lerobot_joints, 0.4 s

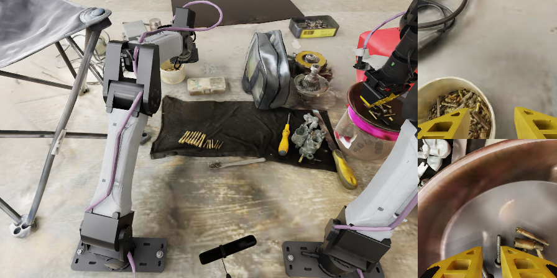R joints -24 112 105 -81 0 -41, 346 -382 153, 3 -2 -100, 30 -95 2, 14. L joints -11 145 126 -23 -16 -14, 655 149 84, 74 14 -65, 18 -98 0, 36. Camera -106 25 567, 61 3 -79, 3 -100 -1
{"right_j1.pos": -23.5, "right_j2.pos": 112.3, "right_j3.pos": 105.1, "right_j4.pos": -81.1, "right_j5.pos": 0.2, "right_j6.pos": -40.9, "right_grip.pos": 15, "left_j1.pos": -10.9, "left_j2.pos": 145.3, "left_j3.pos": 125.9, "left_j4.pos": -23.3, "left_j5.pos": -16.1, "left_j6.pos": -14.3, "left_grip.pos": 38}

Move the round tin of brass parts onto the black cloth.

{"right_j1.pos": -23.9, "right_j2.pos": 109.6, "right_j3.pos": 101.4, "right_j4.pos": -77.0, "right_j5.pos": 0.0, "right_j6.pos": -41.1, "right_grip.pos": 15, "left_j1.pos": -10.6, "left_j2.pos": 148.7, "left_j3.pos": 128.6, "left_j4.pos": -22.9, "left_j5.pos": -15.1, "left_j6.pos": -13.4, "left_grip.pos": 38}
